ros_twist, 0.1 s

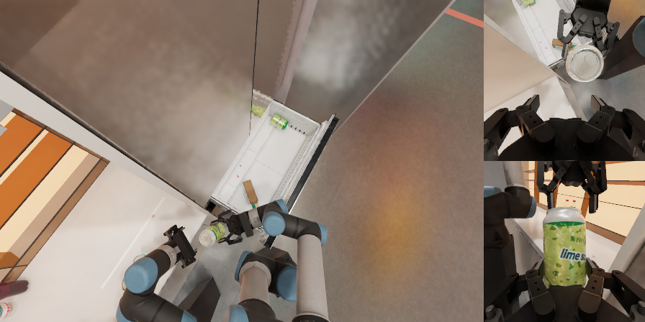R 295 -80 415, 15 96 -25, 97 -11 20, 63. L 313 20 489, 16 -34 -93, -99 -8 -14, 85. Camera 233 -170 1432, 27 -13 -95, -46 -89 0

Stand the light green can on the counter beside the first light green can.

right_twist: {linear: {x: 0.000, y: 0.000, z: 0.000}, angular: {x: 0.00, y: 0.00, z: 0.00}}
right_gripper: {position: 0.048}
left_twist: {linear: {x: -0.017, y: -0.019, z: 0.007}, angular: {x: -0.01, y: -0.01, z: -0.10}}
left_gripper: {position: 0.085}
